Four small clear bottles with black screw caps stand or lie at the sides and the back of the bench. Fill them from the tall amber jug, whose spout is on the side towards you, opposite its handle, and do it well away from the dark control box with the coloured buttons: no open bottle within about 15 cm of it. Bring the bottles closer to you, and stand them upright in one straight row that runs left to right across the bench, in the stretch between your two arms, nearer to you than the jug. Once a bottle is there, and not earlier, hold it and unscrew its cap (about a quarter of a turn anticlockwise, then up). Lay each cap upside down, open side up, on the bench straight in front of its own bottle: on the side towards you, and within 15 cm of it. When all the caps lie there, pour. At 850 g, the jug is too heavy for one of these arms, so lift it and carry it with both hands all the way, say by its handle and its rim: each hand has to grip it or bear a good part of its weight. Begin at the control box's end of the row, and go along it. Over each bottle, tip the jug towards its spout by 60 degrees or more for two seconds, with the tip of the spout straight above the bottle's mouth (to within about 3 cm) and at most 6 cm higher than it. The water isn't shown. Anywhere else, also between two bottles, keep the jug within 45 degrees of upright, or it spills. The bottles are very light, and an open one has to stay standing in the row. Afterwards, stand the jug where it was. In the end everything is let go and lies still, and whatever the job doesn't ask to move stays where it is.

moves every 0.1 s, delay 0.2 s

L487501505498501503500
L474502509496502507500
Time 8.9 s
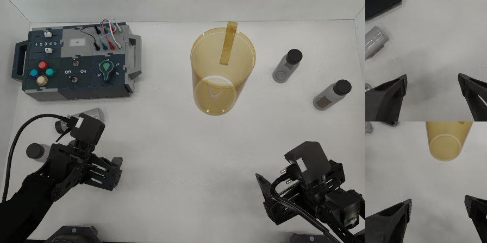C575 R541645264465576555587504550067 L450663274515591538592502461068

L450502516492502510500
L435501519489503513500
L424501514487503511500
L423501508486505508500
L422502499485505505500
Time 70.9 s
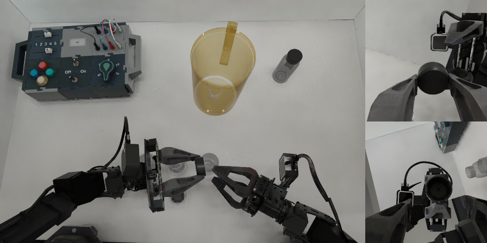C575 R511645260415516550503597475066 L505647264599500515515474405039

hold
hold
R494502503
R488503506
R482505508
R480506510
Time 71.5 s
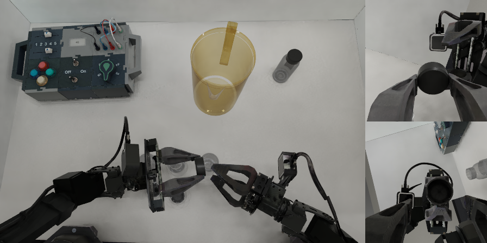C575 R510646261415516550503597475066 L505647264599500515515474405039

R484504508
R489502505
R495500502
R498500500
R499499500501500500461
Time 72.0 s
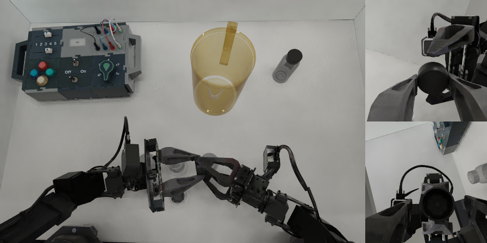C575 R504648265415516550503596474066 L505647264599500515515474405039

R499499499501499500461
R499498498502499500475
R500499498501499500489
R500499498501499500489
R500499498501499500489
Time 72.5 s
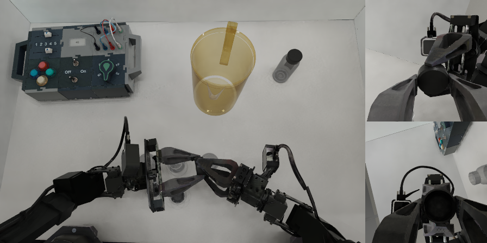C575 R503648265415516550503597474039 L505647264599500515515474405039

hold
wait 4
L501500500500500500529
L500500500500500500529
L500500500500500500519
R501502502
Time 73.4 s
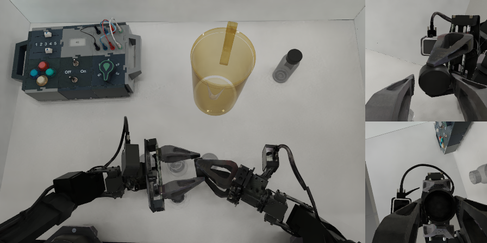C575 R503647265414515549503597476039 L505647264599500516515474405056

R501502502
R501502502
R501501502
R501502501
hold
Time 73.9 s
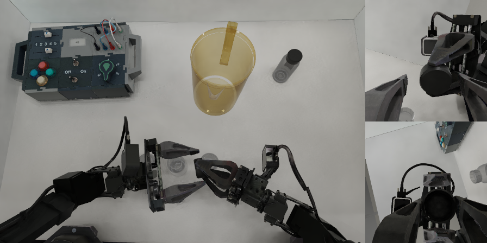C575 R503647265414515549503597476039 L505647264599500516515474405067

R510502495501501498490 L487500498501499501500
R518501489502500497490 L474500497
R519511486511498488490 L467500496508496505500
R516523486518496479490 L467500495515494509500
R508533485522493472490 L480502495524493516500
R502537485523490470490 L492503498530491521500
R499539486523487469490 L499504499533492524500
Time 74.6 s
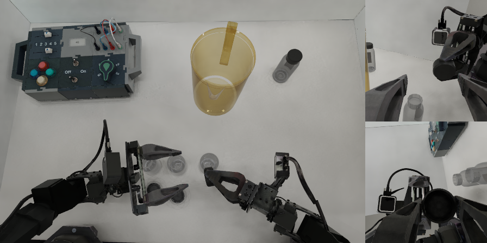C575 R509653260417524550522597491039 L495647263598506521521488403067

R500541486522486469490 L502504499533493526500
R501540487521485469490 L502504501531494527500
R500539487520483469490 L502505501529495528500
R500538487519481470490 L502506501526497531500
R498536489518479471490 L502505502524498533500
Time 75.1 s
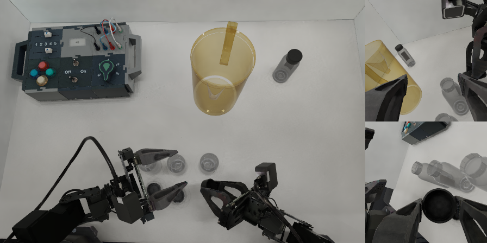C575 R509670254424546546563570534039 L495648264588525540524549416067

R497534490518477472490 L503502504521501535500
R497534490517476473490 L504502504516502537500
R497534492515477475490 L503499507511502533500
R497522496508486486490 L504499503505503525500
R497522497508487487490 L504501502501505528500
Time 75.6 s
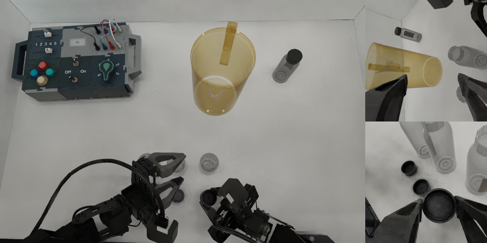C575 R509687249436567538566521573039 L496651264568551552486579440067

R497531501507489489490 L505503501495507533500
R496540504505490491490 L507503499491509537500
R497537507503495497490 L506502498485510537500
R498532508 L506502498481512535500
R498520507 L506501497476514531500
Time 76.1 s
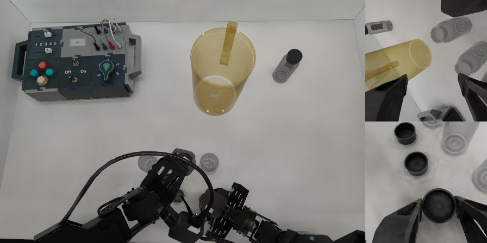C575 R509702248444576534552500586039 L496652266539580545441560446067

R499511505 L505500498472515528500
R499505503 L503499500475512520500
R501505501 L502498501479510513500
R503505500498502499517 L502497501488505506500
R503505500498502499517 L502496502495501502500
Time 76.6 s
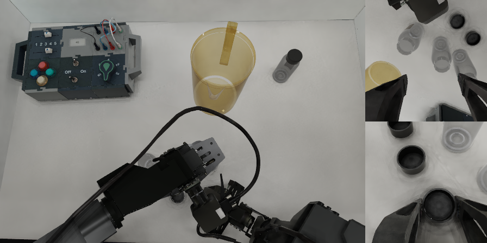C575 R507708250442573535550498586039 L498654264504600509413508452067

R500500500500500500513 L500500500500500500500
R500500500 L500500500500500500500
hold
R501500499
R501499499
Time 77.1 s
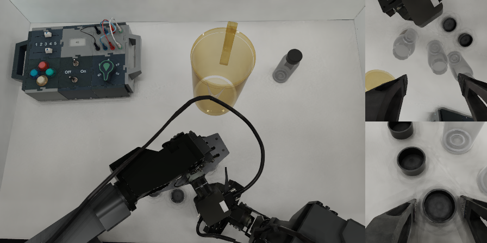C575 R507708250442573535550498586054 L498654264500600502411501454067

R501498500
R501498499
R501498499
hold
hold
R505489497 L501495501
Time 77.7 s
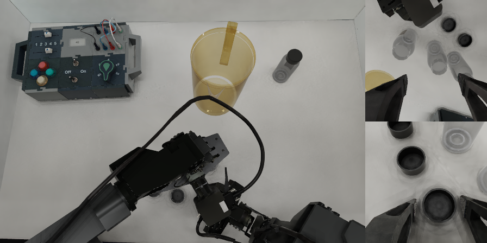C575 R507708250442574535550498586055 L498654264500600502411501454067

R508480496 L502491502499500499500
R518469499501501502512 L502491503
R529463503501503503512 L502495503
R539464514502505504507 L501497504
R544469521503505504500 L501498503
R545474525504505504500 L500498503
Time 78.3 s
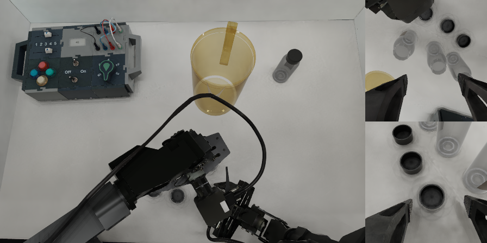C575 R514697250441572536550498586066 L498653264500600500411500455067

R542476526504505505500 L500498503
R540480530503506506500 L501498503
R539483534503507506500 L500498502
R540489542502510507500
R540494550501513509500
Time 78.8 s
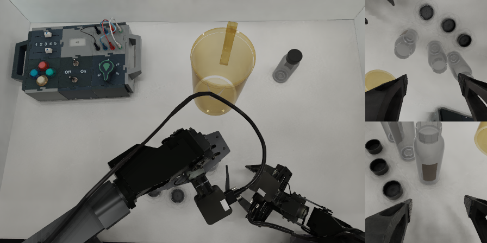C575 R534686262440566546559497581066 L498652265501600500411501454067

R542502559501516512500
R544507564503518513500
R544510569506517514500
R544511572510515513500
R543510574514513512500
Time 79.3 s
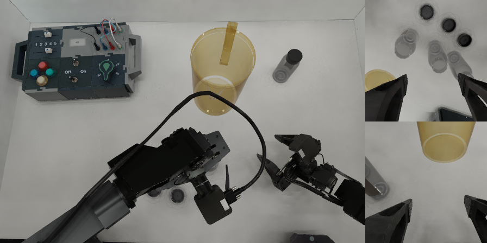C575 R552686285443556560575505566066 L498652265501600501411501454067

R543510574516511510500
R544509573519510509500
R544509573521509508500
R538505561519507505500
R531503547516505503500
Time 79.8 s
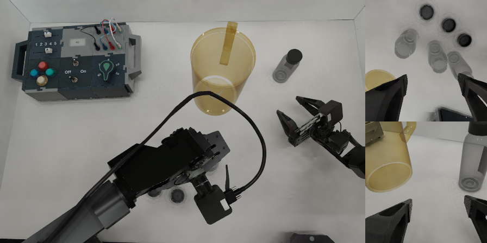C575 R571692316447532579584505554066 L498652265501600500411501454067

R519499528511503501500
R511496514506502501500
R506494506503501501500
R505493505
R504494504
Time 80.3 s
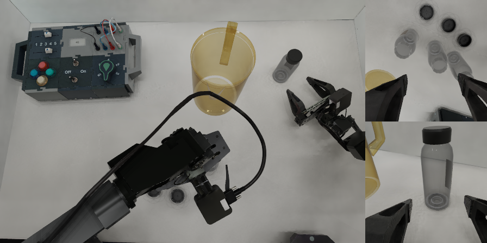C575 R579695330450517585586500550066 L498652265501600500411501454067

R505495503
R504496502
R503497502
R501497501
R500498501
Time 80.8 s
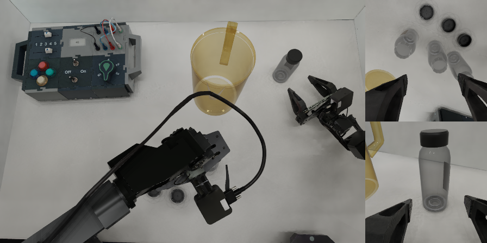C575 R580694330451516585587500550066 L498652265501600500411501454067

hold
R500498501
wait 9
R496503506
R491506511
R482512520
R475517527
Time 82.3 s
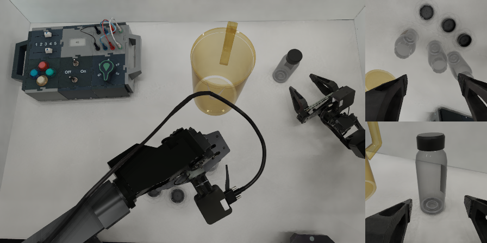C575 R581693332451515586587499549066 L498652265501600500411501454067

R474517528
R478515526
R484513518
R489511511
R494509505
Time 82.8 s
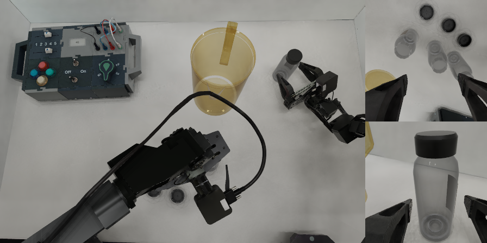C575 R573696343451514586587499550066 L498652265501600500411501454067

R497508501
R497509499
R497509498
R497508499
R497508498
R497506499
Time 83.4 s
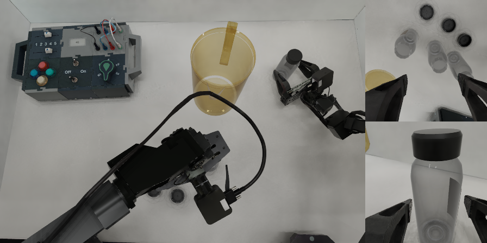C575 R572696346451514586587499550066 L498652265501600500411501454067

R497503499
R499502499
hold
hold
hold
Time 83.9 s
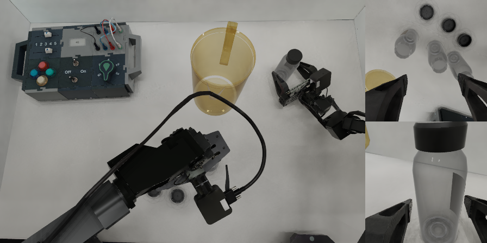C575 R571698346451515586587500550066 L498652265501600500411501454067

hold
R500500500500500500467
R500500500500500500467
R500500500500500500480
R500500500500500500489
R500500500500500500489
R500500500500500500489
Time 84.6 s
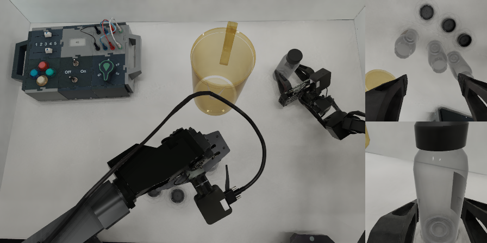C575 R571698345451516586587500550045 L498652265501600500411501454067

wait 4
R499491498500499499490
R498482496
R493476476500492497490
R488472459500485495490
R486478439499479495490
R485484427500475495490
R483489419500472497490
R481491416500471498490
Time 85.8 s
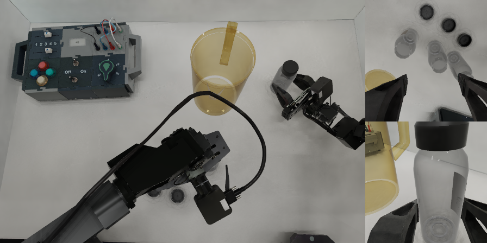C575 R564692330435521573575497567045 L498652265501600500411501454067

R479491415500470500490 L512503503
R479492414500469502490 L523506506
R478493416499467504490 L542514509
R476493418499466506490 L556520510
R465497433499472506490 L563526508
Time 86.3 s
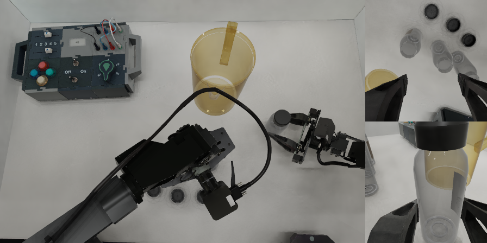C575 R555690294410523537537496593045 L502653267501600501412501453067

R454502446499477506490 L565529505
R445513465498485504490 L553526501
R442520478497492502490 L542522499
R460524488497498501490 L524512499
R479526491 L512505499
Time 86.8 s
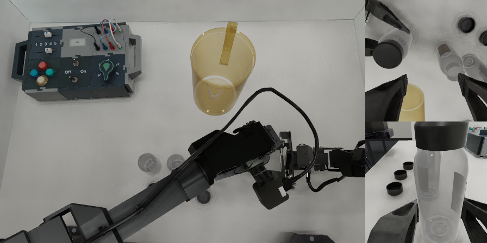C575 R537691273402517503503497600045 L526664270500600500411501454067

R495520496 L506500498
R500513498 L504500498
R500507498 L504500498
R501506498 L504500498
R500506498 L503500497
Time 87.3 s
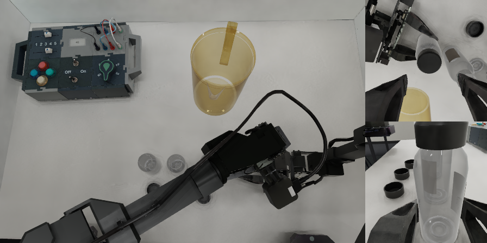C575 R528698271401515502502499600045 L530666270500600500411501454067

R501506497 L502500498
R501506498
R501506497
R501506497
R501506497
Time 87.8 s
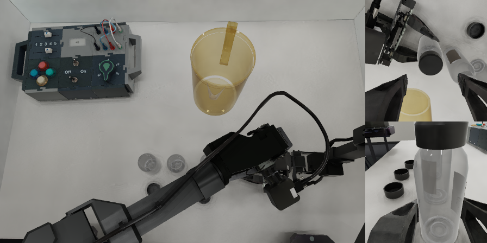C575 R528698271401515502502499600045 L531666269501600501411501454067

R501506497 L500506501
R501506497 L500512501
R501506497 L499522501
R501506498 L498531500
R501506497 L497530499
R501506498 L496525499
R501506498 L496518499
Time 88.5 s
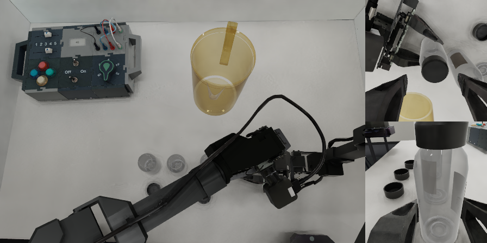C575 R528698271401515502502499600045 L532672270502600501411502454067

R501506498 L495514498
R501506498 L495509498
R501506498 L496506499
R501506498 L496504499
R501506498 L495504499
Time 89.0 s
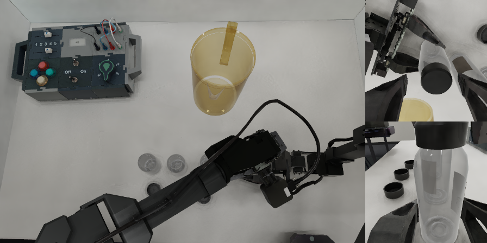C575 R528698271401515502502499600045 L532677270502600501411502454067

R501506498 L496504499
R501506498 L496504499
R501506498 L497503498500501501462
R501506498 L497502499500501501462
R501506498 L499501500500500500476
R501506498 L499500501500500500490
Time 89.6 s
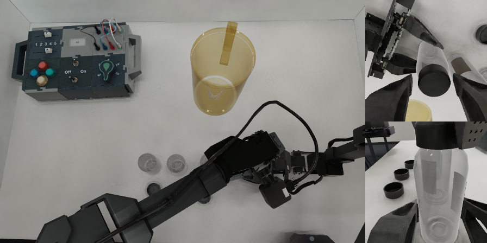C575 R528698271401515502502499600045 L531678270501600501411501454046

R501506498 L500500500500500500490
R501506498 L500500500500500500490
R501506498
R501506498
R501506498
R501506498
R501506498 L500500500500486500490
R501506498 L500500500500472500490
R501506497 L500500500500455500490
R501506498 L500500500500444500490
R501506498 L500499500500439500490
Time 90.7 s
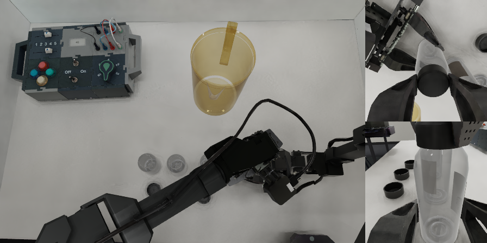C575 R528698271401515502502499600045 L531679270501600501424501435039

R501506498 L500500500500439500490
R501506498 L500500499500440500490
R501506498 L500500499500439500490
R501506497 L500498499500439500490
R501506497 L499497500500439500490
